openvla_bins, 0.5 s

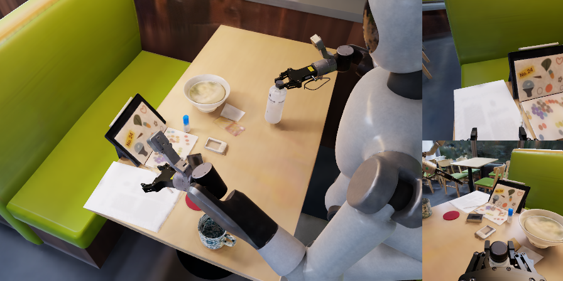R 255 -211 1196, -93 35 -8, -32 -72 62, 28. L -175 111 994, -68 2 73, 55 -64 53, 69. Camera 987, 0 -65 -76

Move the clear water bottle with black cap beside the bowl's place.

150 66 180 128 153 156 0 128 128 128 128 128 128 255
